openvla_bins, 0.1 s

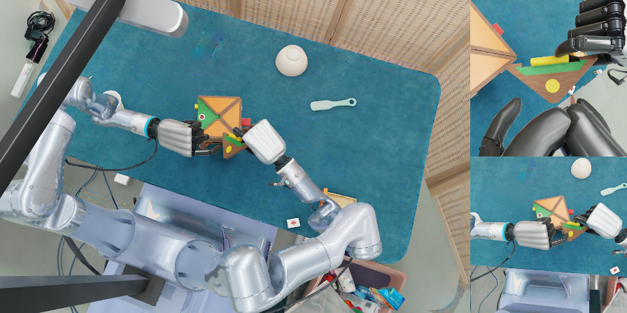R 10 -52 1033, -75 0 66, -48 -69 -54, 8, tips -17 93 107, -40 103 141, -39 76 93, -50 75 74, -64 75 60. L -63 -39 1002, 73 20 65, 53 43 -73, 56, tips 14 86 131, 34 130 151, 30 72 85, 43 78 70, 57 75 56. Camera 1224, 0 -30 -95

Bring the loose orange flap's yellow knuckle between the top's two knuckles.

126 127 128 127 129 127 0 128 128 128 128 128 128 128 128 128 128 128 128 128 128 128 124 125 128 127 126 126 150 128 128 128 128 128 128 128 128 128 128 128 128 128 128 128
